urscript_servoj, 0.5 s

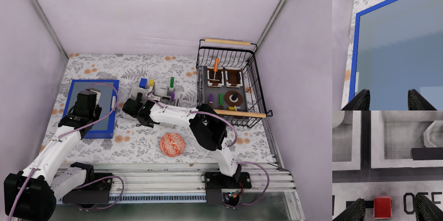R joints 60 122 93 -49 33 69, 306 33 79, 55 -13 -82, -23 -97 1, 43. L joints -12 58 38 -26 -27 12, 293 319 171, 70 31 -64, -2 -89 -46, 35. Camera -165 8 937, 50 -4 -87, -2 -100 4
servoj([1.0539, 2.1310, 1.6176, -0.8491, 0.5812, 1.2047]) # right
rq_move(138) # right
servoj([-0.2049, 1.0053, 0.6644, -0.4530, -0.4666, 0.2081]) # left
rq_move(159) # left

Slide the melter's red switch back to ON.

servoj([1.0773, 2.2342, 1.7376, -0.8673, 0.5799, 1.2088]) # right
rq_move(136) # right
rq_move(162) # left
